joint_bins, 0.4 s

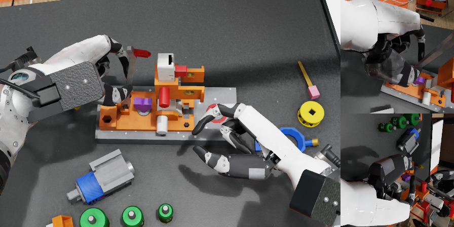R joints -6 -11 -3 7 -11 -17 32, 310 -28 148, 12 96 -25, 98 -8 16, 16, tips 11 90 181, 0 120 181, -11 82 116, -28 85 117, -46 87 119. L joints -79 42 -97 48 -50 -12 -17, 418 49 128, -11 -65 -75, -99 15 1, 7, tips 6 -91 180, -4 -116 176, -16 -83 118, -33 -83 117, -51 -87 118. Camera 94 36 769, 39 -5 -92, -14 -99 0

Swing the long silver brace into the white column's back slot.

128 128 128 128 128 128 128 60 128 128 128 128 128 128 128 128 128 128 128 128 128 128 128 130 126 128 134 128 124 126 0 128 128 128 128 128 128 128 128 128 128 128 128 128 128 128
